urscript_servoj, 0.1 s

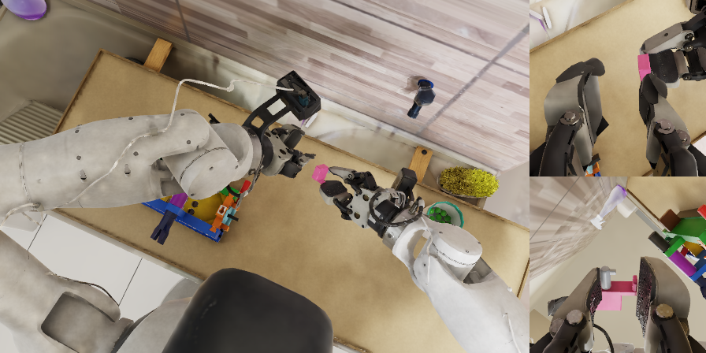R joints -120 39 125 -121 146 12 13, 407 -37 194, 33 86 -40, -74 -3 -67, 27. L joints 105 54 -140 -114 -69 20 -34, 406 31 277, 45 -48 -75, -47 -84 25, 25. Camera 189 1 1060, 19 8 -98, 40 -91 0
servoj([-2.0969, 0.6768, 2.1868, -2.1070, 2.5401, 0.2079, 0.2204]) # right
rq_move(198) # right
servoj([1.8266, 0.9345, -2.4463, -1.9937, -1.2068, 0.3534, -0.5931]) # left
rq_move(201) # left

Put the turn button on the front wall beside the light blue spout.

servoj([-2.1345, 0.6827, 2.2127, -2.1274, 2.6179, 0.1072, 0.1947]) # right
rq_move(255) # right
rq_move(198) # left
